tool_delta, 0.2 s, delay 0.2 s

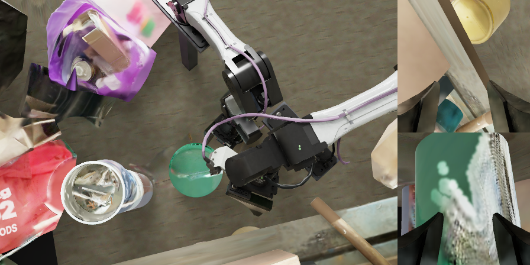R 51 1197 140, -24 88 -40, 77 -8 -63, 54. L 136 851 -22, -24 84 -48, 27 53 80, 54. Camera 1320, 0 99 16, 100 0 0

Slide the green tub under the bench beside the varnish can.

R501524478493499506499 L500500500500500500499
